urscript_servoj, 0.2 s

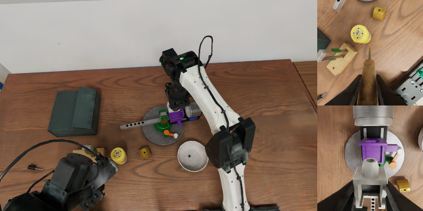R joints 22 129 130 -90 -2 101, 405 -85 178, 1 4 -100, -98 -18 -2, 35. L joints -30 45 57 -78 -3 23, 144 177 224, 38 -16 -91, -75 -63 -20, 18. Camera 55 -3 819, 48 -3 -88, -6 -100 -1
servoj([0.3779, 2.2445, 2.2732, -1.5683, -0.0272, 1.7678]) # right
rq_move(155) # right
servoj([-0.5233, 0.7907, 0.9986, -1.3543, -0.0493, 0.3931]) # left
rq_move(203) # left

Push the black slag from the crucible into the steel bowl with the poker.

servoj([0.3781, 2.2547, 2.2647, -1.5655, -0.0150, 1.7678]) # right
rq_move(188) # right
servoj([-0.3467, 0.8582, 1.0836, -1.4450, -0.0579, 0.5794]) # left
rq_move(243) # left
